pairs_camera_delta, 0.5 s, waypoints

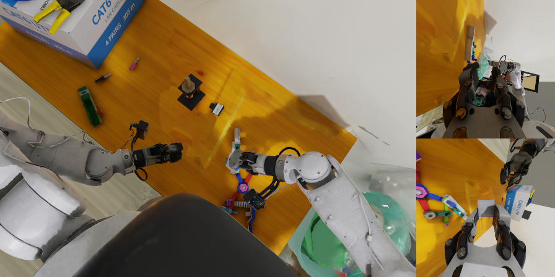R 81 72 870, -79 -4 61, -52 -48 -71, 32. L -95 35 912, 93 -22 31, 19 -42 -89, 26. Camera 1039, 0 -25 -97

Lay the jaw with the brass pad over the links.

R: position x=-35 y=+6 z=+12 rotation rx=-1.3 ry=+10.0 rz=+7.7 grip=-12 | L: position x=-57 y=-21 z=+19 rotation rx=+4.2 ry=-16.1 rz=-3.3 grip=+11
